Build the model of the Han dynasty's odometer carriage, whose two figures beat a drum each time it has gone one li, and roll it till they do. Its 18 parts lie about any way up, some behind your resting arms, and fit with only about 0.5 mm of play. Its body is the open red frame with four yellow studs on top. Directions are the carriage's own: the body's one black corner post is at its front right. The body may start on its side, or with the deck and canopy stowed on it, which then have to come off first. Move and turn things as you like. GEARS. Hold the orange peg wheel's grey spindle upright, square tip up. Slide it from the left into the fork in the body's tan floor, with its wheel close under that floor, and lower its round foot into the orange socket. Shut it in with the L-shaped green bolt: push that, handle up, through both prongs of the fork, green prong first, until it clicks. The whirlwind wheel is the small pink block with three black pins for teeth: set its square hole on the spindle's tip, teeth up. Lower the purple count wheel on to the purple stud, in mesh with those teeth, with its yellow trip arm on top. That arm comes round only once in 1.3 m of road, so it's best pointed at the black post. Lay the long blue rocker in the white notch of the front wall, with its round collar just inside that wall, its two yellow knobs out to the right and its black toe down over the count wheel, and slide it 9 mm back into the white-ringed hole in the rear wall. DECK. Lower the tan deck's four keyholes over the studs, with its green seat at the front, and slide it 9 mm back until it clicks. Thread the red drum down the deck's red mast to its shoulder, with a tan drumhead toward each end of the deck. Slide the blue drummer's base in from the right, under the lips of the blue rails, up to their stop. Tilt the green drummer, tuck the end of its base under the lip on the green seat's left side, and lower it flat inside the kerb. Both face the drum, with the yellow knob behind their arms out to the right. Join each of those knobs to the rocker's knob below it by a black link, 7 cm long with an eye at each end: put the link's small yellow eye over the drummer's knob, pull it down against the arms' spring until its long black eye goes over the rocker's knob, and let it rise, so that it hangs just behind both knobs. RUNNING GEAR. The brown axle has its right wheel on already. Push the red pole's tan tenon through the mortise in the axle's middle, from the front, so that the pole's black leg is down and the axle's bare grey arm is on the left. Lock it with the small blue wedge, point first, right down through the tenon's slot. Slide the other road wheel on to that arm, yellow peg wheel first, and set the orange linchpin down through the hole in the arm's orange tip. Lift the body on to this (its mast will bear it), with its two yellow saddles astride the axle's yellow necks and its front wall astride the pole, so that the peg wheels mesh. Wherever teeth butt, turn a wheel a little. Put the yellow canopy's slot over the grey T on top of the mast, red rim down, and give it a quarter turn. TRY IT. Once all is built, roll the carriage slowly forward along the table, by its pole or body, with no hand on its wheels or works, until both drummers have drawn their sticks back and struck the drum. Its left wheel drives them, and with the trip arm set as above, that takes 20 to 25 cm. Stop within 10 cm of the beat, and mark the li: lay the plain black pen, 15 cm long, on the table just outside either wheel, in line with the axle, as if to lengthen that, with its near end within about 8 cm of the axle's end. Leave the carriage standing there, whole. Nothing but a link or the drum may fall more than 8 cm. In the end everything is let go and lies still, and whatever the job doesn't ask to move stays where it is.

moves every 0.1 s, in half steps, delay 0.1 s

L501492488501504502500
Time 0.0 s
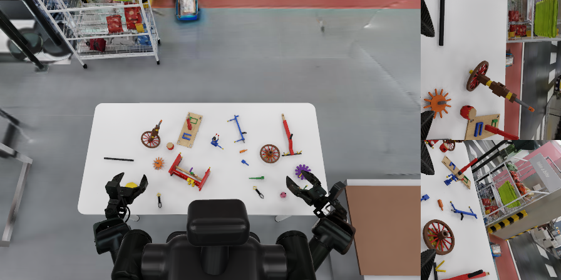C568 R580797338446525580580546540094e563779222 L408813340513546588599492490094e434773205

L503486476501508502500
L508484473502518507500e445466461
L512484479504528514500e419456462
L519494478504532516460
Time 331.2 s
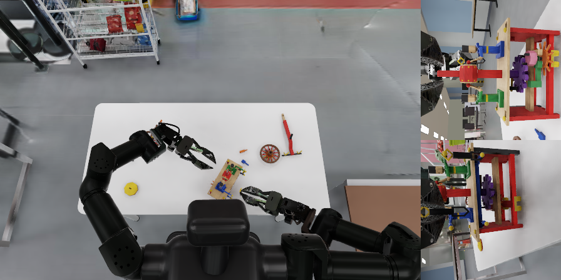C568 R525795311417541538456493411008e630711248 L499782335583527452550501587022e402725307

R488526482506506493493
R486528475504504495493 L504498499
R489522480503504497493 L504498499
R492518485503504497493
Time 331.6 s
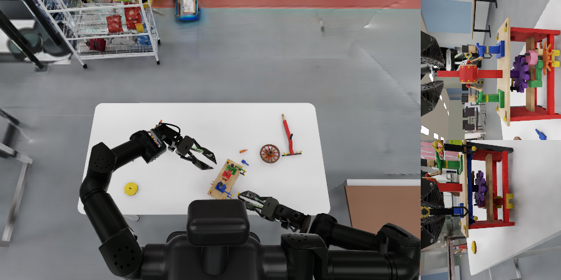C568 R523799308420542543452499412008e629714248 L499782335583527452550500587022e402725307

R493516490
R489512495
R488512497
R490512497501502498493
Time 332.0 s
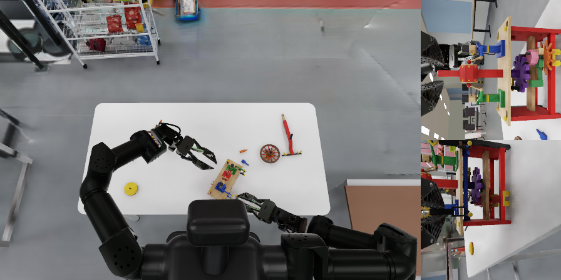C568 R521802307421543544451500413008e629717249 L500782335583527452550500587022e402725307

R492512498
R493510496
R497506497
R501504496
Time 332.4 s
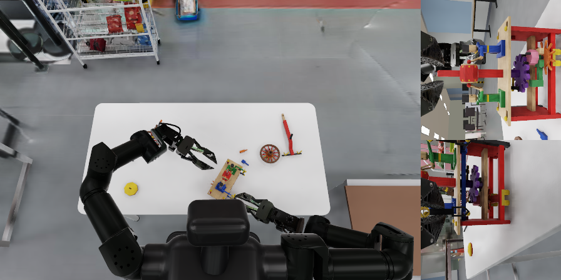C568 R519803307422543545451501413008e629718250 L500782335583527452550500587022e402725307

R501504496
R501504496
R501502496
hold
hold
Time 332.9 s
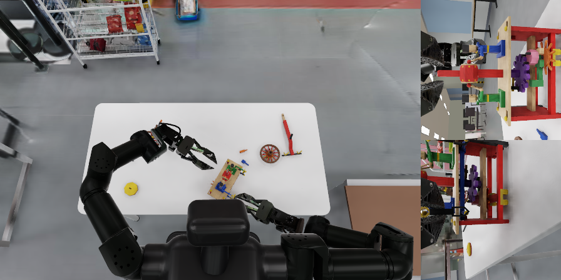C568 R520804307422543545451501413008e629719250 L500782335583527452550500587022e402725307

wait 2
L512504493
L527508485
L536512477
L531512478
L526512481
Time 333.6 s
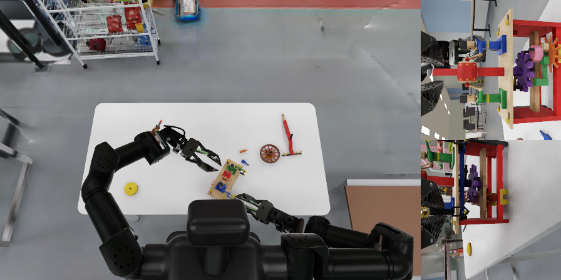C568 R520804307422543545451501413008e629719250 L505783333584527452550499587022e404725308

L513508489
L511506491
L513508491
L513508489
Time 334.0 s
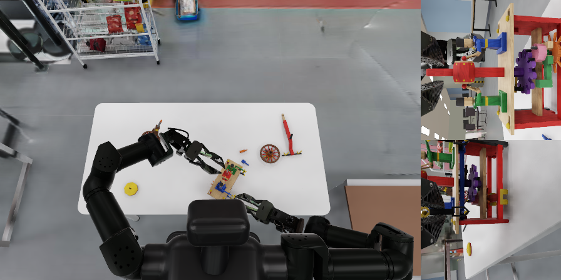C568 R520804307422543545451501413008e629719250 L509784331584527452550499587022e405726308

L512508489
L509506492
L509506492
L510506493
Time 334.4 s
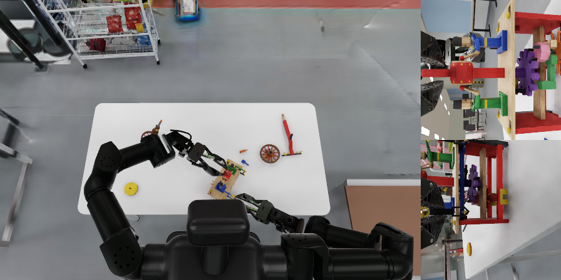C568 R520804307422543545451501413008e629719250 L511785329584526452550499587022e406726309

L509506492
L504504495498500499478
L499504498498500499478
L498504499498500499485
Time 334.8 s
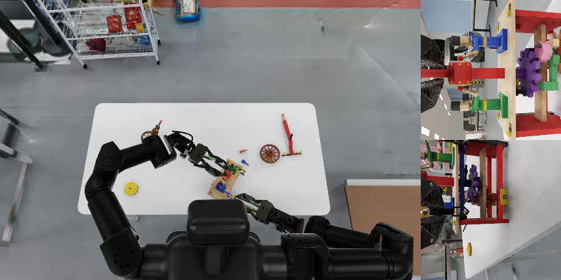C568 R520804307422543545451501413008e629719250 L512786328584526452550500587014e406727309

L498502499500500500489
L498502499500500500489
L500502500500500500489
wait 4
R498500499
R497500497
R494498498
